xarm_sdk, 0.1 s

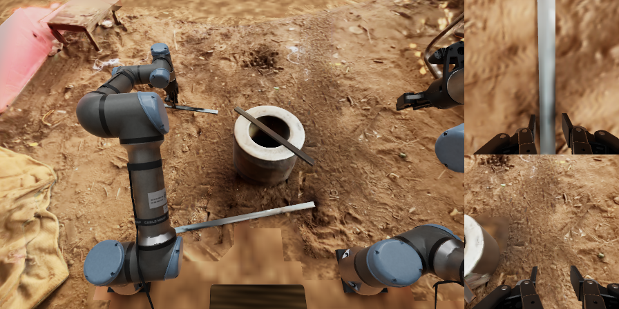R 382 -457 430, 48 -1 -88, 0 -100 2, 44. L 785 349 24, -3 1 -100, 98 -17 -3, 37. Camera -91 35 941, 52 1 -85, 0 -100 -1
right.set_servo_cartesian([382.3, -457.1, 430.3, 178.9, -28.9, 0.7])
right.set_gripper_position(429)
left.set_servo_cartesian([785.1, 349.2, 24.0, -178.0, -0.3, 80.0])
left.set_gripper_position(361)

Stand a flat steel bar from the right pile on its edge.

right.set_gripper_position(431)
left.set_servo_cartesian([784.2, 349.3, 18.0, -177.8, -0.2, 80.1])
